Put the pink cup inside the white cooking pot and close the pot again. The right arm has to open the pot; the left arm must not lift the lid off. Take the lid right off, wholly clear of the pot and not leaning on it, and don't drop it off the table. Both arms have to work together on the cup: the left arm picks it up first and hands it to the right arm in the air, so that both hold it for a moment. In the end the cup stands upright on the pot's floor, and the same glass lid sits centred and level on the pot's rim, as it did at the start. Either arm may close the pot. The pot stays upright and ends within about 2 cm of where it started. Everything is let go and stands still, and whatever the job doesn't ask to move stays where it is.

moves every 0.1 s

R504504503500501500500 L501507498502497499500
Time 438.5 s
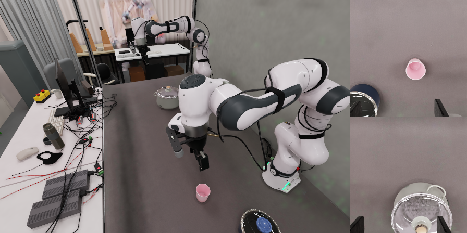C537 R439627591512599499463505593089e541572634 L521635353512599502471502596088e627573386

R508507506500503500500 L503514497503493497500
R515513511501505499500 L505526494507487495500
R522517516501508500500 L507536493510482493500
R530521522501511500500 L509543491512478492500
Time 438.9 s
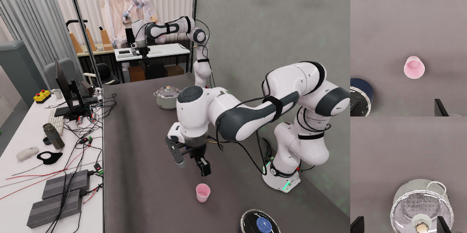C537 R442632593514599501467504594089e543572635 L522643351516598508460499591088e624574384

R537523526501513501500 L510547490513475491500
R543525529501514501500 L510547491514474491500
R546527530501514501500 L510546492514474491500
R547529530500515501500 L510545492514474491500
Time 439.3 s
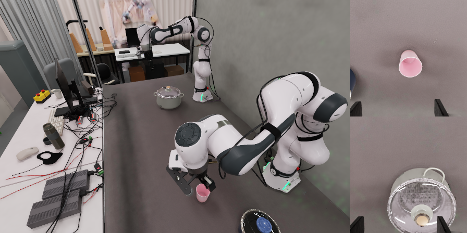C537 R451640600516599501478502597089e553569638 L525658347521594526437493578088e619577379

R546530530500515501500 L509544493513474491500
R545530529500515501500 L509544493513474491500
R545530528500515501500 L508544493513475491500
R544530527500515501500 L507544492513474491500
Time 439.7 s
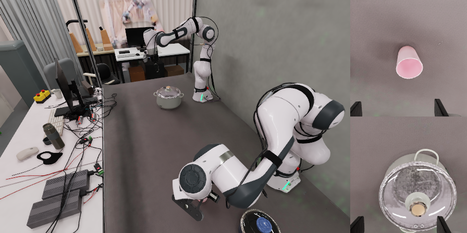C537 R463650608518598502490500600089e564568642 L529673344522588543419491558088e614581373

R543530526500515502500 L506545491513474491500
R541532524500514502500 L506545491513474491500
R539535522499513502500 L505546491513474491500
R533536517499511502500 L505551497512474491500
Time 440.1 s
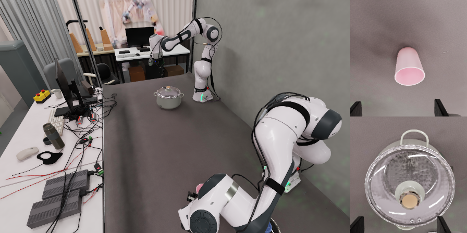C537 R473661615520598501502498600089e573569644 L532688341517579559406494535088e609587367

R528537513499509502500 L505556502512474491500
R522534508499507503500 L505556515510478493500
R517530504499506503500 L505553525508482495500
R513523502498505503500 L503540529504488497500
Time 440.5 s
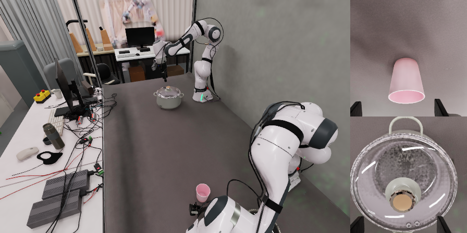C537 R479672618520598501506498600089e577569645 L535706344510571570401499515088e605592362

R509517501498504503500 L501527529502492498500
R506508500498504503500 L499511521500495499500
R505501499498504503500 L497501513500497500500
R503497499498503503500 L496496507
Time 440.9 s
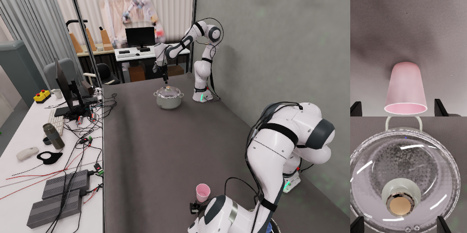C537 R480677618520598501507497600089e577569645 L536712350510570571401501512088e604593363

R503495499498503503500 L496495504500497501500
R503495499498503503500 L496495504500497501500
R503495499498503503500 L496495504499497501500
R503495499498503503500 L497495504499497501500
R503496499498503503500 L497495504
R503496499498503502500 L497494504
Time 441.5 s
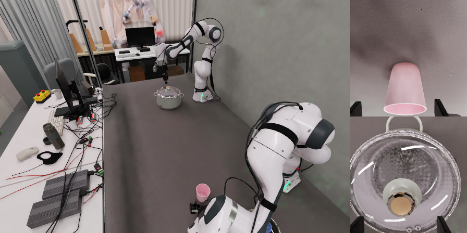C537 R480676618519598500508498600089e578570646 L535712349509570571401501512088e604593363

R503497499 L497494505
R502499499 L497494505
R502500499 L497494505
L497494505
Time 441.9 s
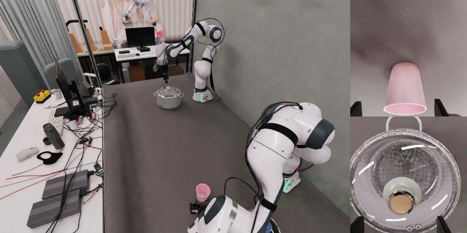C537 R481675618518598499508499600089e580570646 L535712349509570571401501512088e604593363

L497494505
L499494504
L500495504
L501497502
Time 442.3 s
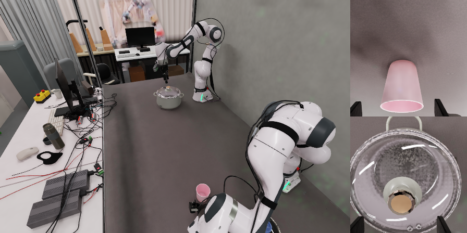C537 R481676618518598499509500600089e580570646 L534711350507571571401500510088e605592363

L501498501
hold
hold
hold
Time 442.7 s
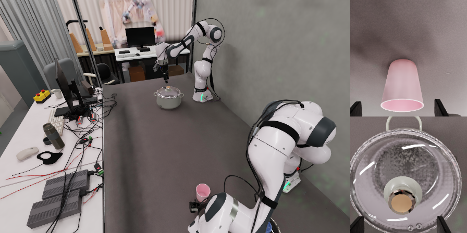C537 R481675618518598499510500600089e580570646 L535711351507571570401500510088e605591364

hold
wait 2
R500507500500500500491 L501506507
R501515499500500500491 L501513515
R502524499500500500491 L502522525
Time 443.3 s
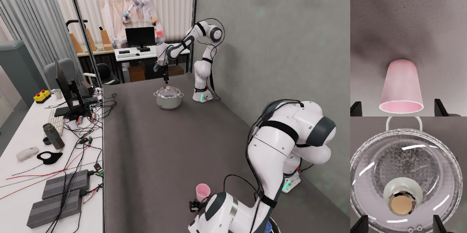C537 R481677618517599498510500600080e580570646 L535713353507571570400500509088e605591364

R503531498 L502527532
R503533498 L503528533
R503532498 L503527532
R501529498 L503522526
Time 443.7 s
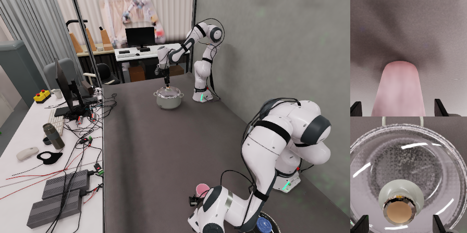C537 R483685618516599498510500599080e580570645 L536721363507571570400502508088e604591367

R500526498 L502519521
R499524497 L501516516501502502500
R499522497 L500515514501502502500
R498517497 L499511509501502502500
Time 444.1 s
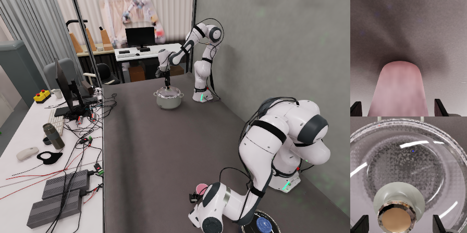C537 R484691618516599498510500599080e578570645 L537725368507571570400502508088e603591368

R497512497 L499508505501503502500
R497508497500499498460 L498506502501503503460
R496506497500499498460 L497505501501503503460
R496505497500499498460 L497505500501502503460
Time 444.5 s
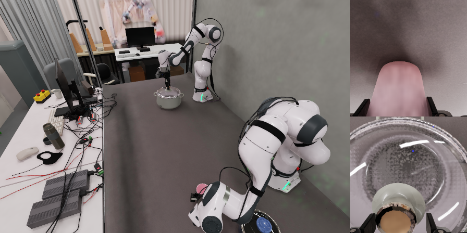C537 R484692618516599498511500599065e578569645 L537725369507571570400502508071e603591368

R497506497501499498460 L498504501501502502460
R497506499501498497460 L498505501501502502460
R497506500501498497460 L498505501501502502460
R497506500501498497460 L498505500501502502490
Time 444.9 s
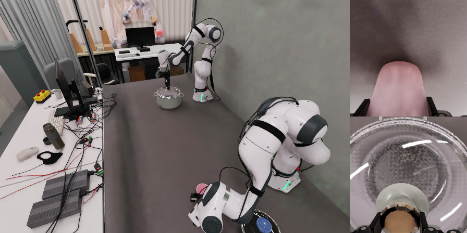C537 R484692617515599497511501599049e578569645 L537725369507571570400502508071e603591369

R497506500501498497460 L498505500501502502490
R497506500501498497490 L498505500501502502490
R497506500501498497490 L498505501501502502490
R497506500501498497490 L498505501501502502490
R497506500501498497490 L498505500501502502490
R497498500501498497490 L498496500501502502490
R497490500501498497490 L498487500501502502490
R498478500501498497490 L498475500501502502490
R498467500501498497490 L498464501501502502490
R496462500 L500461501
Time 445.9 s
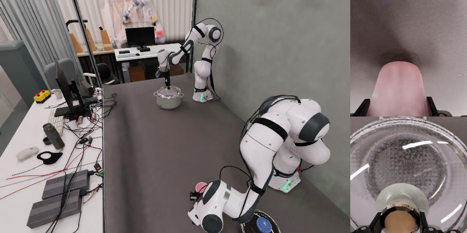C537 R485689617518598498510500599049e577569645 L535720369506571570400500508071e605589369

R494460500 L503463501
R496467501 L506474500
R498474502 L508485500
R500480503 L509493499501502497490
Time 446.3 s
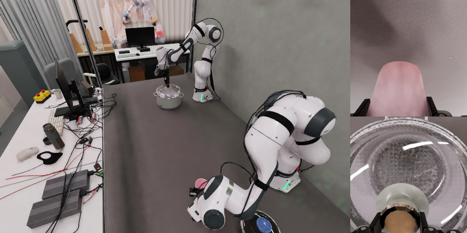C537 R483685617519598498510500599049e578569645 L534713369504571570400497508071e608586371

R501482503 L509497498501502497490
R501483503 L508497498501502497490
R501483503 L507497497501502497490
R500483503 L506497497500502497490
R500483503 L506497497500502497490
R500483503 L506497497500502497490
R500483503 L506497497500502497490
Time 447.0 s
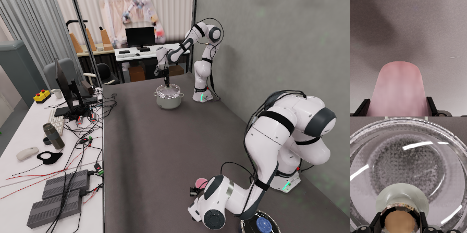C537 R483684617519598498510500599049e578570645 L535713370504571571400498508071e608586371

R500483503 L506497497500502498490
R500484503 L506497496
R500488504 L504497496
R500493504 L504497496
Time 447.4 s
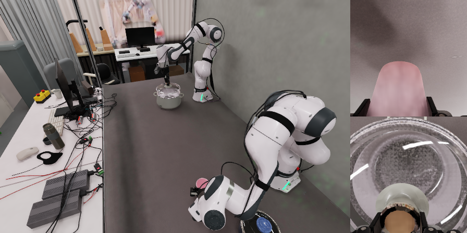C537 R483680617518598498510500600049e580570645 L535713370505570571400499508071e608586371

R500499503 L503497497
R500502503 L502497497
R500504503 L500498497
R500504502 L500499498
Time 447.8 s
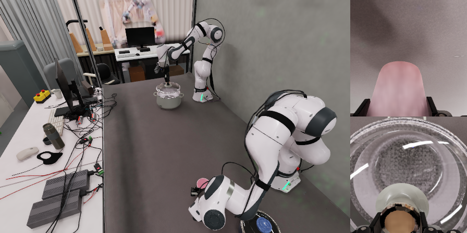C537 R484679617518598498509500600049e581570646 L536713369506571571400499510071e608585371

R500504502 L500499498
R500504502 L500499498
R500504502 L499499498
R500504502 L499499498
R500504502 L499499498
R500504501 L499499498
R500504500 L499499498
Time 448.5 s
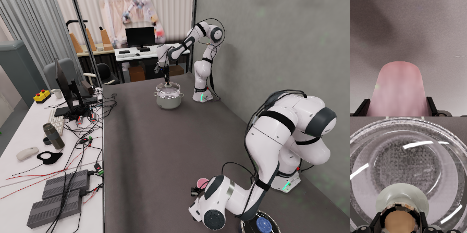C537 R483679618518598499509500600049e581570646 L536713369507571570400500510071e609585371

R500504500 L499499498
R500503499
R499503499
R498502498
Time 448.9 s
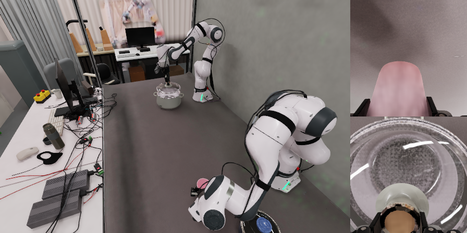C537 R484680618518598499509500600049e581570646 L536712369507571570400500510071e609585371

R498502498
R498502498
R498502498
R498502498
R498502498
R498502487 L496494509
R498502475 L494487518
R497501455 L488478535
R495501437 L483469550
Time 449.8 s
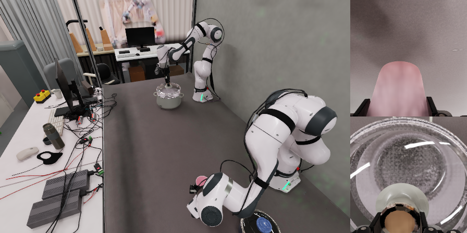C537 R484681612518598500507498600049e580570645 L534709373508570571401501510071e609584372

R494499422 L479466565
R493499414498503500490 L478466575
R493499412498503499490 L477471580
R492500412498503498490 L477477580501497502490
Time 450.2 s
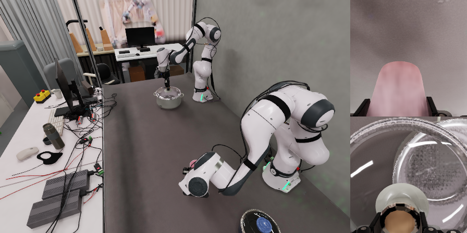C537 R484680590516599502507497600049e573569642 L527699394511571570401502513071e612581379

R492500412497503498490 L477483579501496502490
R492500411497503498490 L476487578501496502490
R493501411497504497490 L475489578501496502490
R494500411497504497490 L475490578501496502490
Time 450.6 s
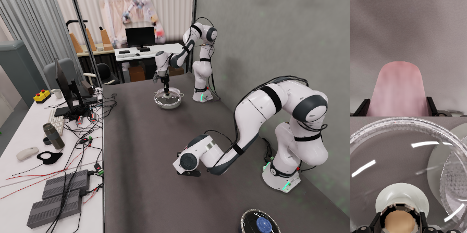C537 R483680567515599502507497600049e561569635 L521695417511571570401502513071e612580386

R494506412497503497490 L473489578501496503490
R494511414497503497490 L470488578501496503490
R494528426498503498490 L468488578501496502490
R493543438499503498490 L467489578501496502490
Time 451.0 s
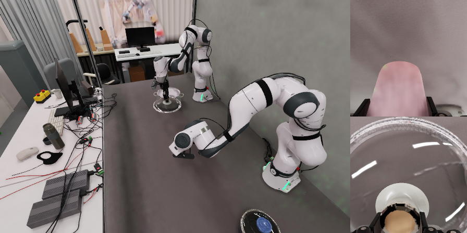C537 R483685544516599500508499600049e548572627 L515691440510572569401502513071e611580392

R493557458 L465492579502496502490
R493565473 L463494579503496501490
R494567484 L464497574503497501490
R496565490 L465499569503497501490
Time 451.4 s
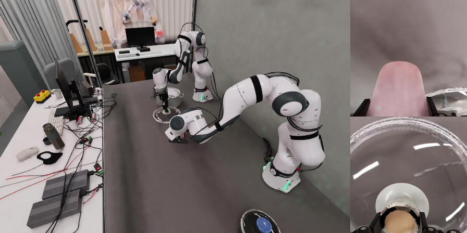C537 R482704537518598500508499600049e535578619 L508687462509572569401501513071e607582397

R497556493 L469501556503497501490
R499548495 L474502545503497500490
R500535497 L480504528502497500490
R501524497 L484504516502497501490
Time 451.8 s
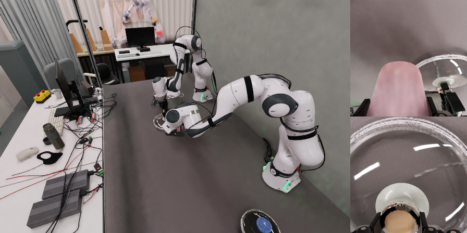C537 R481720536519598500508499600049e527583614 L504686474509571570401501512071e603586401

R501517498 L488505508502497501490
R501513498 L490505506501497501490
R501508498 L491505506501497501490
R501505499 L491505506501497501490
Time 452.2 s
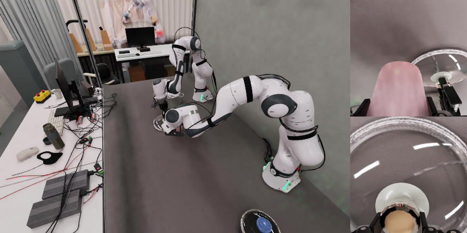C537 R481723536518598499508499600049e525585613 L503686474509571570401501512071e602586401

R502505499500502501526 L492505506
R502504500500502501526 L492505506
R503504500500502500526 L492505506
R503504501500502500523 L492505506
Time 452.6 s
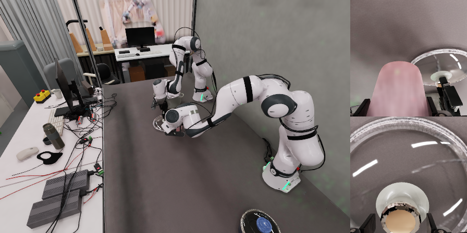C537 R481723535518598499508500600070e525585613 L503686474509571570401501512071e602586401

R503504501500502500510 L492505506
R503504501 L494504507
R503504501 L495502507
R503504501 L497500506
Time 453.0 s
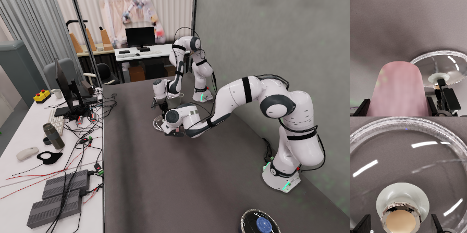C537 R481723535518598499509500600076e525585613 L502687475507572569401500510071e602587401

R503504501 L497499505
R503504502 L498498504
R503504502 L498498503
R502503501 L498498503
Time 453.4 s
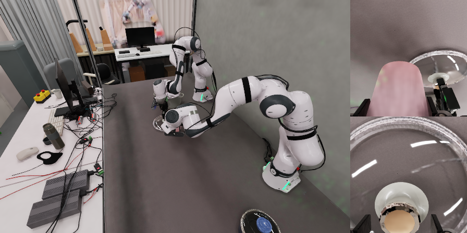C537 R481724536518598499510499600076e526585613 L502687475507572569401500510071e601587401

R502491500 L498498503
R501480500 L498499503
R502459498 L498499503
R504439496 L499499503
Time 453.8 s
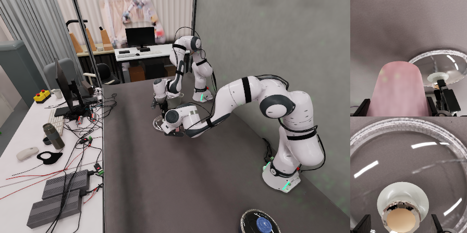C537 R480721535516599499509500600076e527583613 L501687475507571570400500510071e601587401

R509423488499500499466 L499499503
R514415481497500498466 L499499503
R519417472496500498466 L499499502
R522421466495501497481 L499499502
